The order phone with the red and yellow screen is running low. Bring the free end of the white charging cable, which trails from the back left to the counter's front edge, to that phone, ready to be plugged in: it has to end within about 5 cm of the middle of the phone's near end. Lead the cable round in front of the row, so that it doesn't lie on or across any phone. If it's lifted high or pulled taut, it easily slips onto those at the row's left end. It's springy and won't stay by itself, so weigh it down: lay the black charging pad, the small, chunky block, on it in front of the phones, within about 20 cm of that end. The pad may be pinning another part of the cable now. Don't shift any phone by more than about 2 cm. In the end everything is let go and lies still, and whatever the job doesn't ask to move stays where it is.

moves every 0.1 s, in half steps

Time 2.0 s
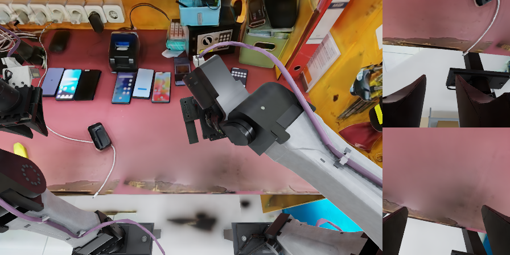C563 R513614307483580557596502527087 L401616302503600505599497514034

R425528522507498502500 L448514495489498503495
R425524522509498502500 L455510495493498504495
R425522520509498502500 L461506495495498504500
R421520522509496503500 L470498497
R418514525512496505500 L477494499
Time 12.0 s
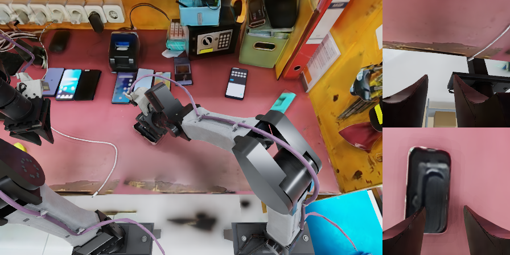C563 R468656330437568537553504585044 L399627302502600498599498517030

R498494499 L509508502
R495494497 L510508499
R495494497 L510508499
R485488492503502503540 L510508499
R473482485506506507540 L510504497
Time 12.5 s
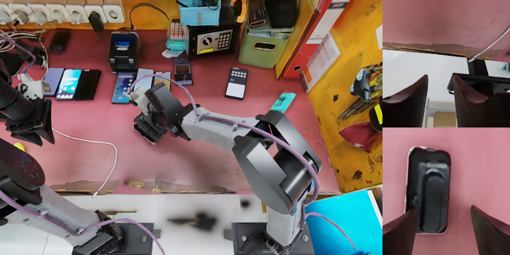C563 R467655330437568537553503585073 L399628302503600498599498517030

R464492486507510508522 L506500500
R461504482505510509500 L504496501
R468512484502508508500 L502494501
R483524491499506502500 L502494501
R489528493 L502496499
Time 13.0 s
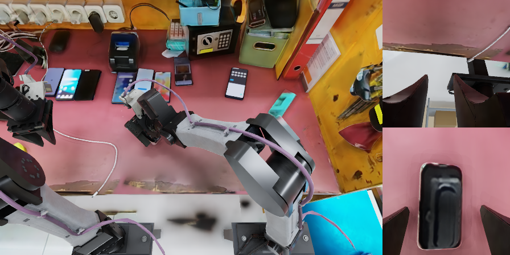C563 R462656329435564542556503583084 L400629302503600498599498516030

R490526495 L502496499
R489514493
R489514493
R488514493
R487520491
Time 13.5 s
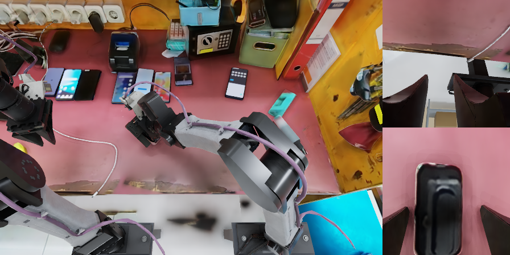C563 R462659330436564543557503582084 L400628302502600498599498516030

R489516491500500500460
R491508490501500502460
R491504490501500502477
R493504490498500501491
R493504490498500501491
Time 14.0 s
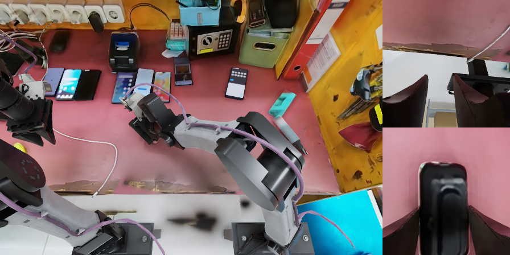C563 R461661330436564543557503582054 L400628302502600498599498516030

R493504490498500501491
R493504490
R493504492
R496502495
R499502496
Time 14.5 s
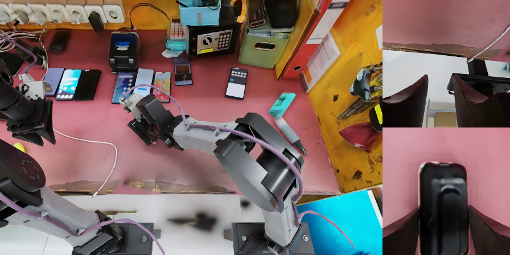C563 R460661329436564543557503582055 L400628302502600498599498516030

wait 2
R501492498 L515512502
R502480499 L528526504500502500500
R508462500500498500490 L547540505
R513446500500496500490 L558548506
R511438503502494501490 L553542503
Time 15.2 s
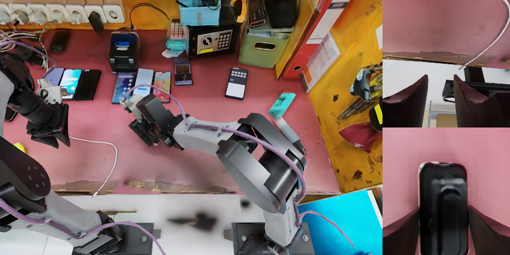C563 R462661327438567541557503582055 L408636303502600498599498513030

R509428510506488507490 L555542502
R508420514509484510490 L557546504
R511414517512482511490 L559548503
R510414520514484512490 L561550503
R508416519514484512490 L562552504
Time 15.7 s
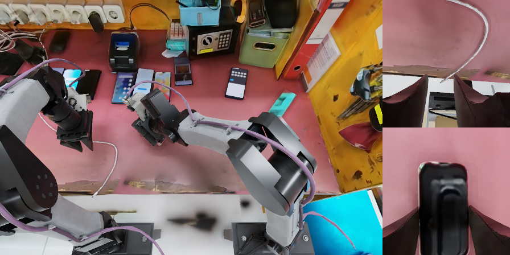C563 R465658326436568535552505585055 L420646304502600498599499513030

R507426515511486509490 L561548503498496501500
R504436513511488509490 L555544502
R498438515513492509490 L545536503
R497436518514494511490 L536530502
R497436518514494511490 L530526502
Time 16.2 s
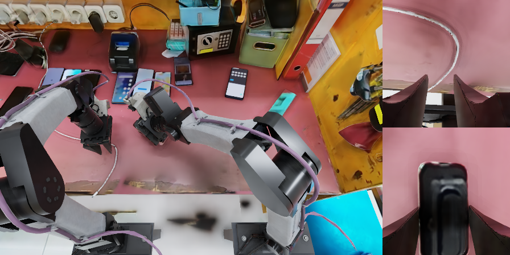C563 R466657326435568532549506587055 L431654305501600498599499512030

R497436518514496511490 L525524501
R496442516511496509490 L515516502
R497462511508498506490 L512516498
R496482507 L510516499
R495494506 L512518498
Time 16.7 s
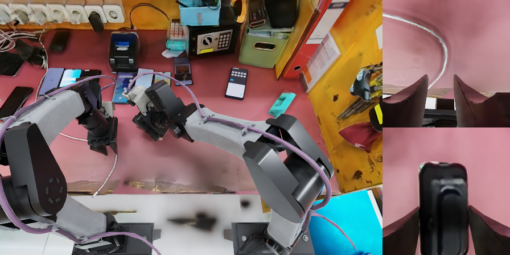C563 R466650327431564534547503588055 L434657305501600499599499514030

R495494506 L513520500
R495494506 L513520500
R497496505 L512518498
L508516498
L503514497
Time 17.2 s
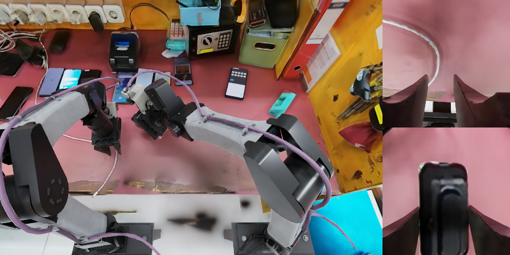C563 R465648328431563535547503588055 L437658305501600500599499514030

R502504499 L501514498
R500504500 L499514496
R500504500 L499514496
R500504500 L501512496
R502504499 L501510496
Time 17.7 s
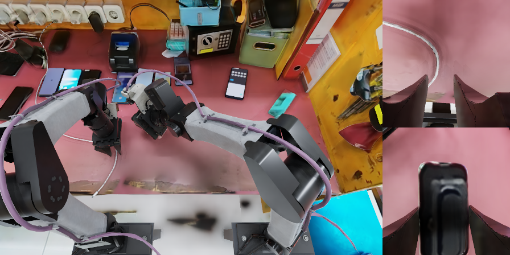C563 R465648328431563535547503588055 L437659305501600498599499514030

R502504499 L499506498
R502506499
R502504499
R500504500
R500504500
R500504500
R499504498
R500504500
R500504500
R500504500
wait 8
L497504503
L495508506502498499500
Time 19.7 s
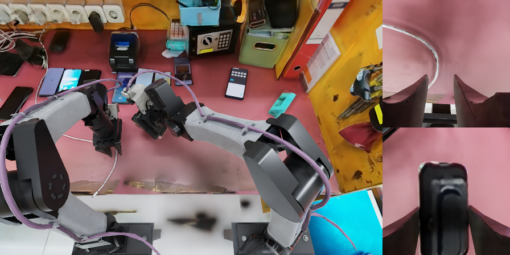C563 R466649328431564535547503588055 L437660305501600498599499514030

L493510506
L491510505502496499500
L494512502
L493516498
L494514495
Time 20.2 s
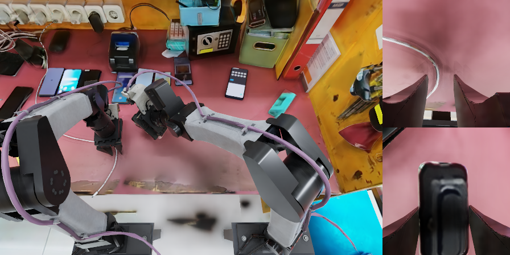C563 R466649328431564535547503588055 L436663307501600500599499515030

L496514495
L495514497
L495512497
L496514495
L500500500500500500500
hold
L500498500
hold
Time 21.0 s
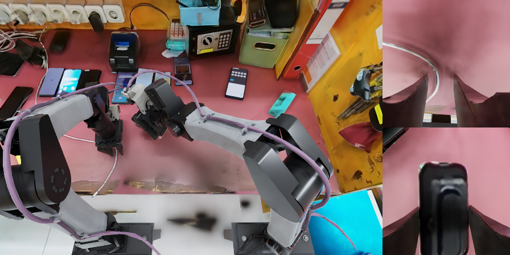C563 R466649328431564535547503588055 L436664307501600500599499515030

L500498500500500500470
L500498500500500500470
L498498501500500500488
hold
hold
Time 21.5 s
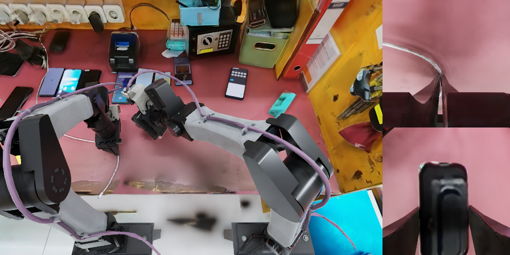C563 R466649328431564535547503588055 L436664307501600500599499515002

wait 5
L498496507500492500498
L498492513500484500498
L497486526502470501498
L497480539502458501498
L495478545504450501498
L493482548504444501498
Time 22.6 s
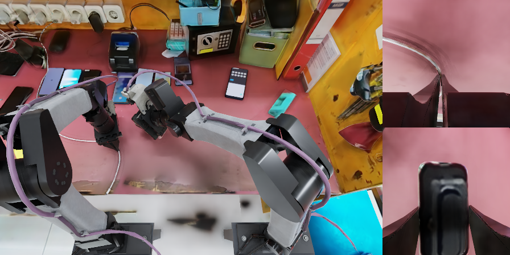C563 R466649328431564535547503588054 L436662311501600499595499532002

L495488545502442501498
L495492545502442501498
L495494547502442501498
L495494545502442501498
L495494545502442501498
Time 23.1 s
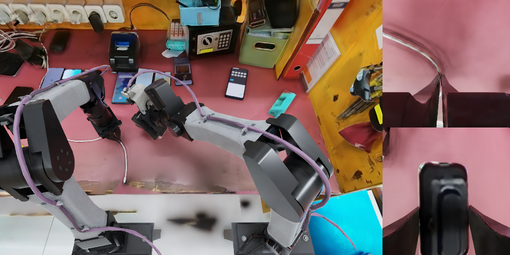C563 R466649328431564535547503588054 L436662318501600499579500561002

L495492545502440501498
L493492548504440501498
L493492548504440501498
L493494546502442501498
L493494546502442499498
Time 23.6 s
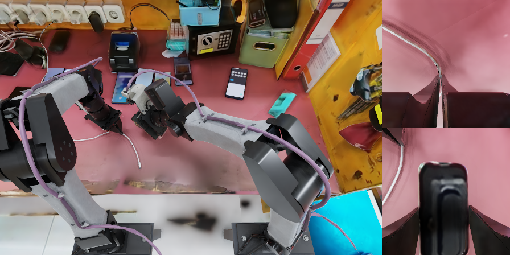C563 R466649328431564535547503588054 L436662326500600499554500584002

L493494546502440501498
L493494546502440501498
L493492548502440501498
L492494548502440501498
L491494547502440501498
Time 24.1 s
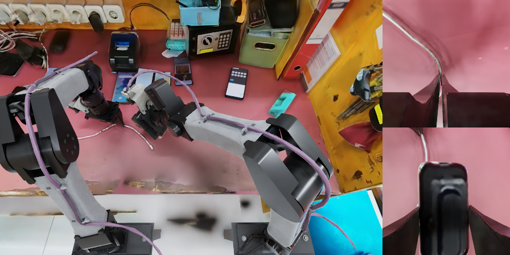C563 R466649328431564535547503588054 L435662333500600499523501597002

L491494547502440499498
L491496547502440499498
L491498547502440501498
L492502544502442499498
L492504542502446499498
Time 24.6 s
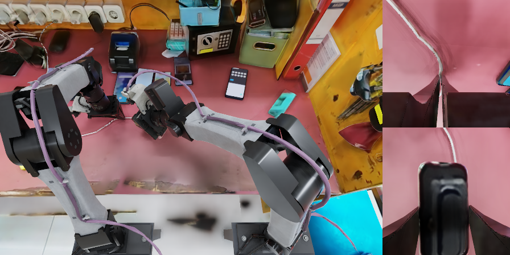C563 R466649328431564535547503588054 L435663340500600499490501599002

L493502533500456500498
L494500529500462500498
L496500528502466499498
L497500530502468501498
L497500526502472501498
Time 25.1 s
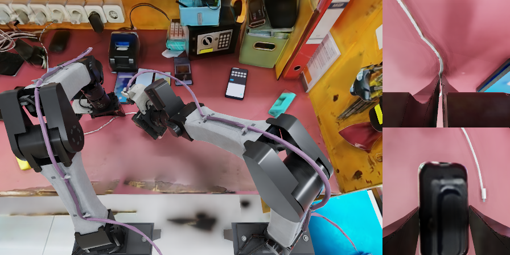C563 R466649328431564535547503588054 L434664344500600499469501595002

L500500527502472499498
L500502527502474499498
L502502522502480499498
L504502513500488500498
L503502511500492500498
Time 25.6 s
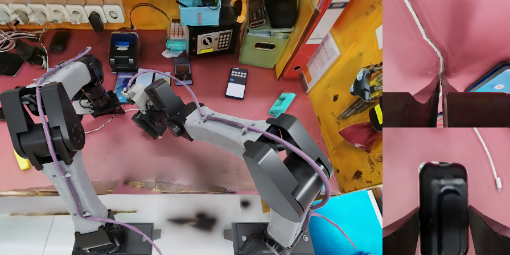C563 R466649328431564535547503588054 L433664347500600499458501591002

L503500510
L503502510
L503502510
L502500506
hold
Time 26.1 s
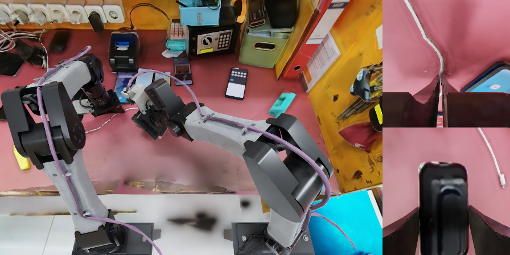C563 R466649328431564535547503588054 L433664348500600499456500590002

hold
hold
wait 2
R491504519
R482510537500504500490
R472516559
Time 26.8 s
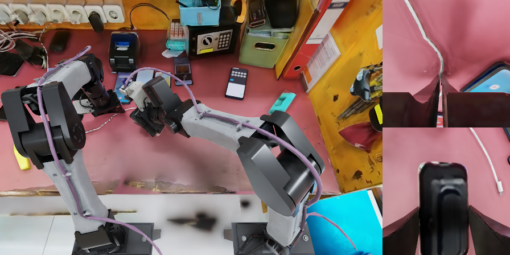C563 R463649332431563535547503588054 L433664348500600499456501590002

R471520569498508499490
R470520574499508498490
R471520569500508500490
R474518560500506500490
R479518550498506501490
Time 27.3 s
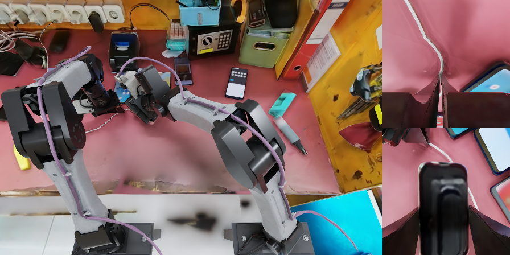C563 R456654346433564537551503586054 L433664348500600499456500590002

R485516542498506501490
R492510528
R494512521
R496516514
R495520512
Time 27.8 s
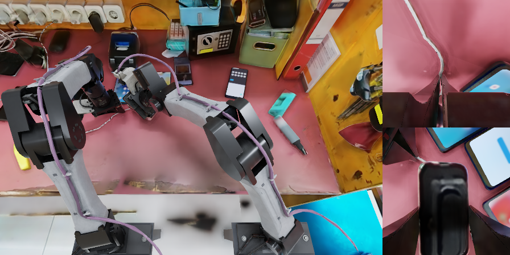C563 R454657351433564538552503586054 L433664348500600499456500590002

R497522511
R498514509
R498512509
R498512509
R497514509
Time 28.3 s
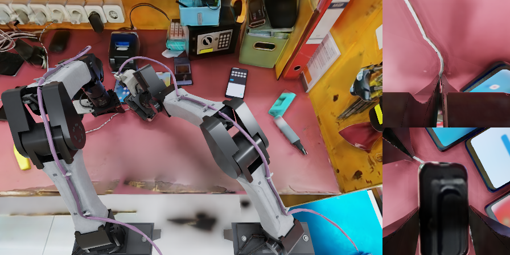C563 R453660351434565538552503586054 L433664348500600499456500590002

R498512507
R500510506
R501512504
R501510504
R501510504
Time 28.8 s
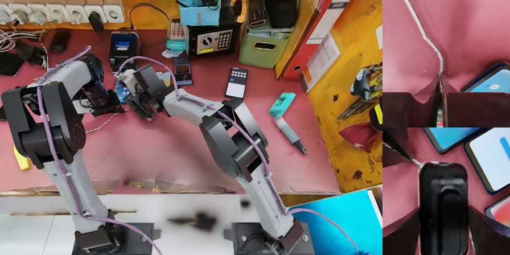C563 R453660352433564538552503585054 L433664348500600499456500590002

R502512501
R502510501
R504510499
R504510499
R504510499
R504510499
R504510499
R503510497
R503510497
R503506497499502498518 L502500499500500500516
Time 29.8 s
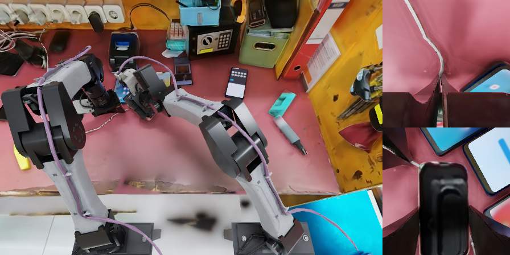C563 R452660353433563539552503585056 L433664348500600499456501590003

R501504498499502498518 L500498500500500500516
R507482494499500498513 L498480499500500500513
R510450491 L489462499
R520414482 L480428496502502501500
R530380476 L467400495507504502500
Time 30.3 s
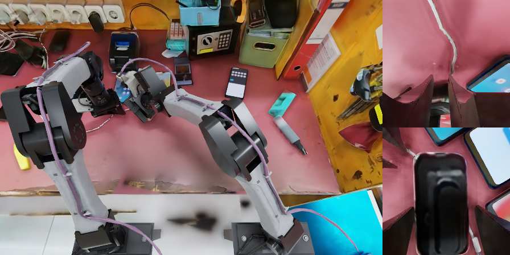C563 R455662351436568536553505585071 L434660345501600494457506590017

R544360458506500505500 L451386477511516501500
R552344443511500509500 L432376460515526502500
R538370451511498509500 L439396470518522503500
R536394452511498509500 L448408474518522503500
R543424441506498507500 L457422469513526502500
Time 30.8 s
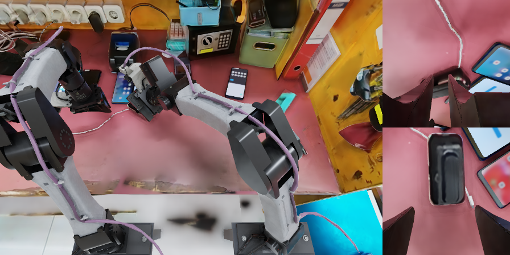C563 R464646343436567538554504584071 L427647339502600494468506595017

R551434433 L454424459511526503500
R543420441508498506500 L453426468514520504500
R536412452511498509500 L462432478516516504500
R529420458511498509500 L471442486514512504500
R526434461509498508500 L475450487512510505500
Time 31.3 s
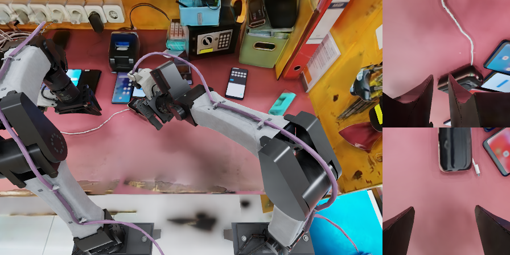C563 R473641333436567537554505584071 L422641333502600494479506598017

R523442466508498506500 L476452488512506505500
R515448475508498506500 L476452490512504505500
R513448475508498506500 L479454494512502505500
R515450475506498507500 L480456497514500504500
R515448475506498507500 L480458497514498504500
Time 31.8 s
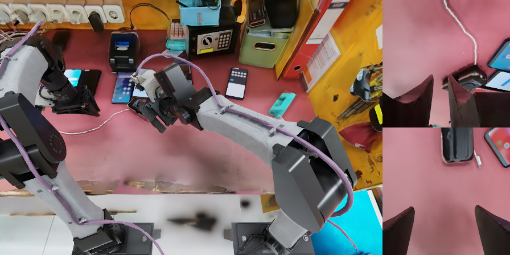C563 R475639331436567538554504584071 L421640332502600494482506598017

R515446475508498506500 L480458497512498505500
R517448472506498507500 L482458497512498505500
R515452473506498505500 L485464500512498505500
R512456478506498505500 L492478500507500502500
R509458481506498505500 L496494501
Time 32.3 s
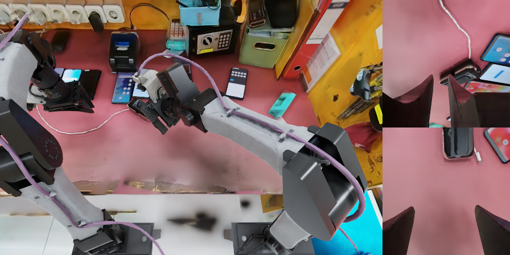C563 R477637329436567538554504584071 L419635332500600500481500598017

R507460483506498505500
R506460484506498505500 L502506499
R506460484506498507500 L502506499
R506458484506498507500 L502506499
R504460486506498505500 L502506499
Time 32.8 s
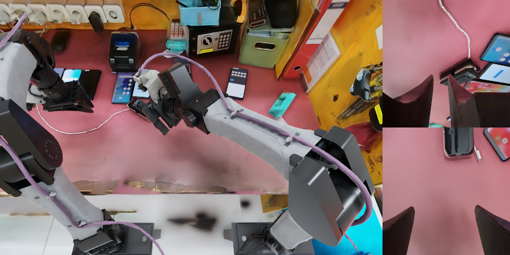C563 R478635328435566539554504584071 L419635332500600500482500598017

R500472492506498505500 L502506499
R498488494 L502504499
R499500496 L502504499
L502504499
L502504499
